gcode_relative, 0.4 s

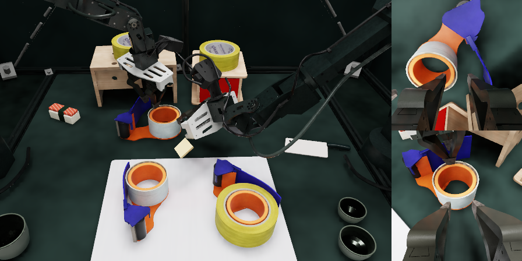R 81 9 72, 61 63 -48, 71 -70 -1, 29. L 148 95 75, 11 -12 -99, 71 70 -1, 32. Camera -502 23 510, 77 -5 -63, -5 -100 2

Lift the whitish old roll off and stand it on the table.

T1 G91 G1 X-0.4 Y1.9 Z-1.6 A0.1 B0.0 C0.1 S30.0
T2 G91 G1 X0.9 Y-0.8 Z-2.6 A0.0 B-0.3 C0.6 S32.0
